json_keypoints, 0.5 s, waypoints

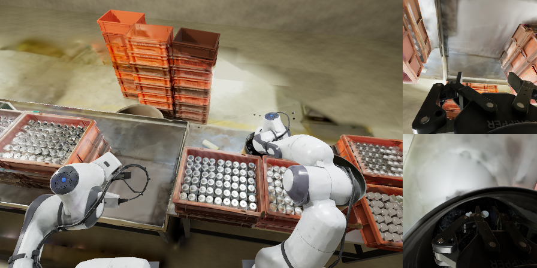R 632 -446 93, 0 -28 -96, -98 -20 6, 26. L 348 359 362, 49 0 -87, 1 100 1, 88. Camera -42 33 1126, 62 -3 -78, -2 -100 3
{"right": {"points": [631.7, -412.2, 208.5, 653.9, -440.9, 91.9, 609.2, -450.1, 94.6]}, "left": {"points": [289.1, 358.6, 466.4, 347.9, 412.9, 362.0, 347.3, 305.1, 361.2]}}

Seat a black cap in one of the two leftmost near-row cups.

{"right": {"points": [630.0, -411.9, 207.6, 652.0, -440.6, 91.2, 610.2, -449.3, 93.3]}, "left": {"points": [289.1, 358.6, 466.4, 347.9, 413.2, 362.0, 347.3, 304.8, 361.3]}}
